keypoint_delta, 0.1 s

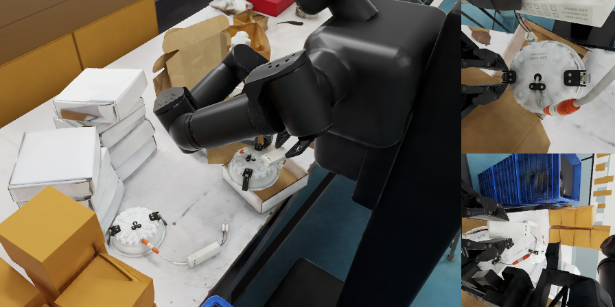R 155 827 866, -69 51 -52, -65 -11 75, 35. L 100 903 980, 8 97 23, -94 0 33, 24. Camera 1040, 0 70 72, 100 0 0

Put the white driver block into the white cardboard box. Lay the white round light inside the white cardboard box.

R526507521473492529518499477 L524502517526500491480500505
